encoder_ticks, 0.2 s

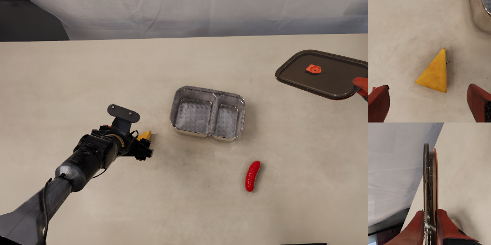R joints -37 102 -71 66 63 -18, 406 -418 243, 75 43 -51, -40 -33 -86, 14. L joints -22 94 -49 -1 24 0, 335 159 95, 41 -15 -90, -37 -93 -1, 80. Camera 62 22 865, 38 -1 -92, -3 -100 0
1625,3205,1237,2798,2762,1844,14,1792,3121,1492,2042,2323,2049,80

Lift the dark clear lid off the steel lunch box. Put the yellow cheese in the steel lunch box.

1625,3206,1237,2799,2762,1844,7,1791,3169,1507,2045,2259,2045,80
